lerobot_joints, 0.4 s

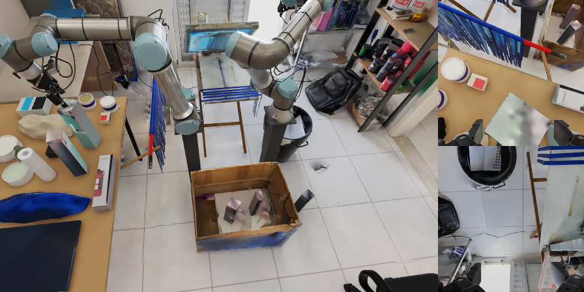R joints 44 -127 111 -95 -71 -41, 372 -348 426, 48 -2 -88, 3 100 -1, 88. L joints 181 -77 73 -74 -98 -17, -105 805 341, 14 -20 -97, -94 -33 -7, 88. Camera -1037 220 1119, 60 -7 -79, -12 -99 0
{"right_j1.pos": 43.7, "right_j2.pos": -126.9, "right_j3.pos": 110.8, "right_j4.pos": -95.5, "right_j5.pos": -70.8, "right_j6.pos": -40.7, "right_grip.pos": 100, "left_j1.pos": 181.2, "left_j2.pos": -77.5, "left_j3.pos": 73.1, "left_j4.pos": -73.8, "left_j5.pos": -98.0, "left_j6.pos": -17.1, "left_grip.pos": 100}

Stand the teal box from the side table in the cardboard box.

{"right_j1.pos": 43.7, "right_j2.pos": -126.9, "right_j3.pos": 110.8, "right_j4.pos": -95.5, "right_j5.pos": -70.8, "right_j6.pos": -40.7, "right_grip.pos": 100, "left_j1.pos": 185.3, "left_j2.pos": -78.9, "left_j3.pos": 76.3, "left_j4.pos": -79.1, "left_j5.pos": -105.8, "left_j6.pos": -49.8, "left_grip.pos": 100}
